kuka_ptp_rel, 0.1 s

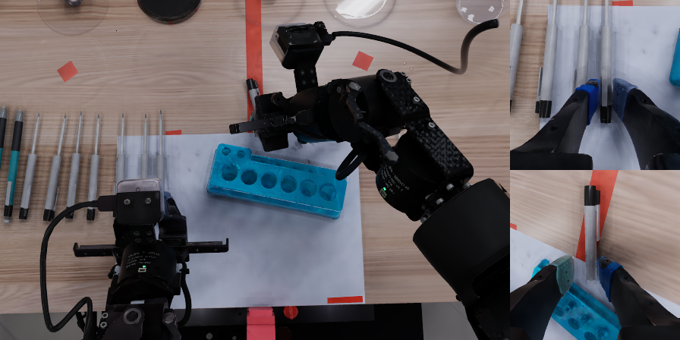R joints 30 11 -47 51 57 -2 -50, 305 -12 18, 13 46 -88, 22 -88 -43, 19. L joints 24 -10 21 84 -12 21 11, 217 117 13, 70 0 -71, 0 -100 -1, 9. Camera 157 8 698, 13 -1 -99, -3 -100 0

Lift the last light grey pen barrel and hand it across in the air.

R: PTP_REL {A1 -0.09, A2 -0.08, A3 -0.03, A4 -0.14, A5 -0.15, A6 -0.18, A7 0.29}
R: GRIP(0.0)
L: PTP_REL {A1 -0.04, A2 0.07, A3 0.10, A4 -0.10, A5 0.29, A6 0.24, A7 -0.02}
L: GRIP(22.5)
